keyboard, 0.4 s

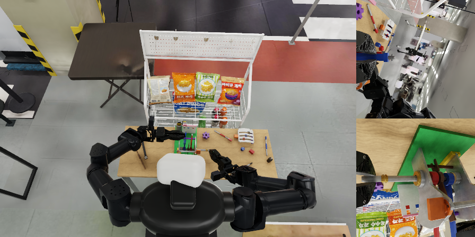R 218 1271 500, -46 43 78, 2 -87 49, 11. L 43 1159 557, 100 0 -6, -5 -34 -94, 12. Camera 1347, 1 86 50, 100 -1 0

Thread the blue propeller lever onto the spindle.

R> a5 x11 L> f1 s2 x12
